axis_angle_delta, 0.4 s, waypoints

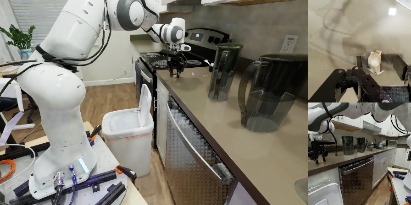R 719 192 13, -1 0 -100, -7 100 0, 54. Camera -15 -499 349, 55 69 -48, 78 -62 0

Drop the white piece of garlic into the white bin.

position: -0.2 -0.2 0.2; rotation: -0.80 0.12 -0.59 0.2; gripper: 5.0
